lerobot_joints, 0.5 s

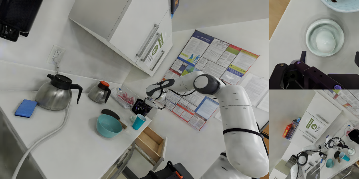R joints 0 39 -16 -98 11 139 9, 672 -169 102, 6 -5 -100, 50 87 -1, 89. Camera 54 670 431, 71 -69 -15, -53 -66 53
{"j1.pos": 0.1, "j2.pos": 38.5, "j3.pos": -15.6, "j4.pos": -97.7, "j5.pos": 11.5, "j6.pos": 138.9, "j7.pos": 8.6, "grip.pos": 100}

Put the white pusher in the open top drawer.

{"j1.pos": 0.1, "j2.pos": 39.5, "j3.pos": -15.7, "j4.pos": -96.7, "j5.pos": 12.1, "j6.pos": 139.1, "j7.pos": 8.7, "grip.pos": 100}
